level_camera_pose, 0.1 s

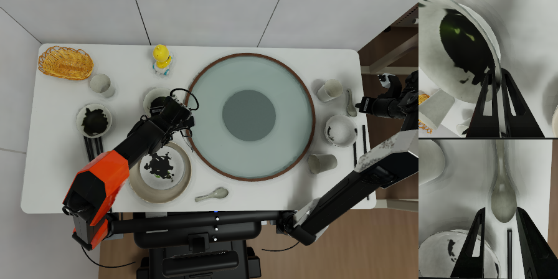R 562 786 255, -7 94 34, 99 11 -12, 27. L -120 797 205, -11 89 45, 16 46 -87, 6. Camera 853, 5 98 17, 100 -5 0
R641696314493594534599511488027 L470699301489589545516546413006

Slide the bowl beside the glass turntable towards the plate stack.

R640695309488594533596519480028 L471699295490588546516547413000
